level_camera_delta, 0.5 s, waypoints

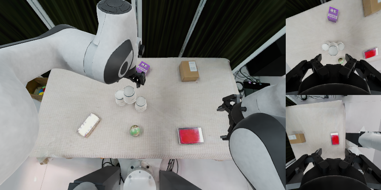R 276 449 87, 1 100 3, -7 3 -100, 85. L -54 508 269, 0 100 -1, 95 0 -30, 85. Camera 759, 2 92 39, 100 -2 0

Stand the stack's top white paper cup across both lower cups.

L499506499498500500500
